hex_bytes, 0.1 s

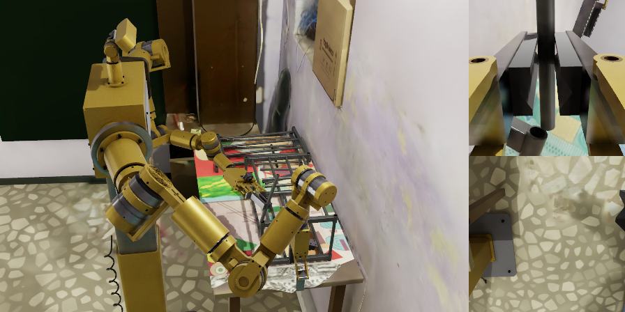R 181 1158 1060, 2 100 2, 11 2 -99, 91. L 105 1139 1371, 49 -4 -87, -83 -31 -46, 10. Camera 1426, 0 56 83, 100 0 0

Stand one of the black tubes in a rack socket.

8008008008008008000008127EC80A81180D7E5FFF
